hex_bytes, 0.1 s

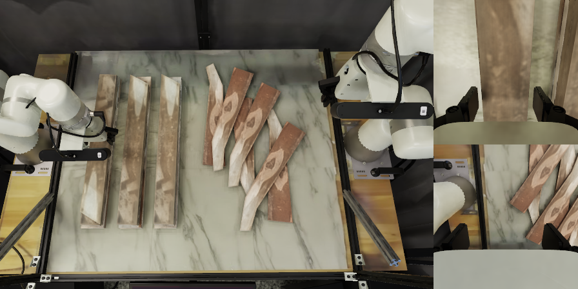R 298 654 346, 0 100 0, -100 0 1, 88. L -372 901 344, 0 100 0, 100 0 1, 71. Camera 954, -1 94 34, 100 1 0

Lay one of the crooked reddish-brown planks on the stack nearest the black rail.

8008008008008008000118077FF791812800800303
